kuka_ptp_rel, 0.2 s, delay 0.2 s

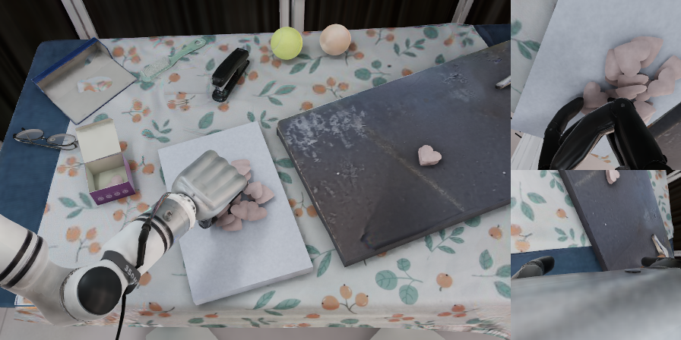R joints 0 -68 2 -91 -86 87 -6, 323 -417 141, 51 44 -74, 85 -9 53, 97, tips -17 71 142, -22 155 140, -27 82 85, -45 82 84, -55 84 62. L joints -51 -87 1 -110 41 65 70, 355 138 41, -13 -22 -97, 79 -61 3, 30, tips 28 93 117, 48 120 133, 39 81 78, 58 80 75, 65 81 53. Camera 21 16 740, 50 8 -86, 4 -100 -7

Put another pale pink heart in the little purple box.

R: GRIP(96.4)
L: PTP_REL {A1 -0.37, A2 1.25, A3 -0.23, A4 -1.60, A5 -0.53, A6 0.19, A7 0.30}
L: GRIP(15.8)
